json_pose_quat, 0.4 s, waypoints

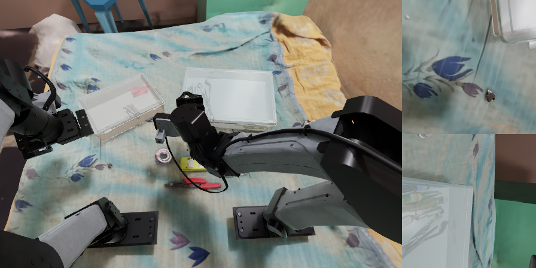R 309 14 156, 91 18 -36, 36 5 93, 81. L 208 319 170, 24 14 -96, 44 -90 -2, 98. Camera -34 -3 603, 49 -4 -87, -5 -100 1
{"right": {"position": [0.309, 0.014, 0.156], "rotation": [0.355, 0.531, 0.632, 0.440], "gripper": 0.081}, "left": {"position": [0.208, 0.319, 0.170], "rotation": [0.042, -0.965, -0.221, -0.135], "gripper": 0.098}}

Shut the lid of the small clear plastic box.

{"right": {"position": [0.283, -0.041, 0.171], "rotation": [0.379, 0.571, 0.603, 0.409], "gripper": 0.091}, "left": {"position": [0.216, 0.319, 0.181], "rotation": [0.038, -0.964, -0.213, -0.157]}}
